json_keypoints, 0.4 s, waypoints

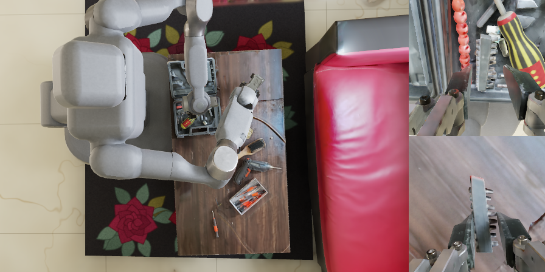R 482 68 66, 17 25 -95, 83 -56 0, 25. L 205 -30 60, -17 -4 -98, 16 -99 1, 32. Camera 327 -140 1992, -3 0 -100, 100 -1 -3
{"right": {"points": [461.1, 38.0, 180.6, 463.1, 81.2, 66.4, 500.6, 55.8, 66.5]}, "left": {"points": [225.8, -25.3, 177.9, 209.3, -55.1, 60.0, 201.0, -4.0, 59.6]}}

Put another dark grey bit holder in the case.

{"right": {"points": [461.0, 38.4, 180.8, 473.5, 74.5, 66.6, 490.1, 63.3, 66.6]}, "left": {"points": [222.5, -9.2, 198.6, 205.4, -54.0, 79.3, 216.5, 37.7, 79.1]}}
